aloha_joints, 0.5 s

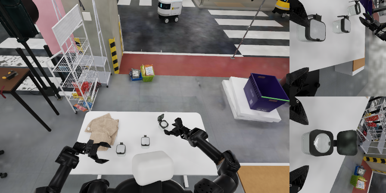R joints -54 -53 69 -88 -65 25 4, 604 -187 82, 61 46 -64, 60 -80 -1, 92. L joints 15 60 4 -96 28 -8 -79, 329 276 134, 2 -87 -50, -100 -2 0, 92. Camera -63 33 1251, 66 0 -75, 2 -100 2
[0.257, 1.044, 0.070, -1.681, 0.490, -0.131, -1.374, 1.00, -0.950, -0.919, 1.211, -1.535, -1.127, 0.445, 0.077, 1.00]

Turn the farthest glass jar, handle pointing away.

[0.257, 1.044, 0.070, -1.681, 0.490, -0.131, -1.374, 0.99, -0.951, -0.919, 1.209, -1.537, -1.127, 0.443, 0.078, 0.99]
